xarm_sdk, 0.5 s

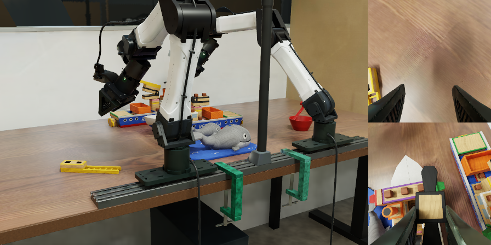R 473 -5 185, 13 64 -76, 98 -20 -1, 31. L 306 323 141, 49 39 -78, 62 -78 0, 55. Camera -784 651 379, 86 -46 -24, -47 -88 0
right.set_servo_cartesian([472.8, -5.0, 185.0, -179.3, -40.7, 77.8])
right.set_gripper_position(273)
left.set_servo_cartesian([305.9, 323.0, 140.9, -179.8, -38.9, 38.3])
left.set_gripper_position(490)

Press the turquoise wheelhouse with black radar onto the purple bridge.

right.set_servo_cartesian([434.9, 21.0, 190.2, -179.2, -44.9, 87.2])
right.set_gripper_position(174)
left.set_servo_cartesian([254.8, 361.7, 117.2, -178.5, -41.2, 43.6])
left.set_gripper_position(485)
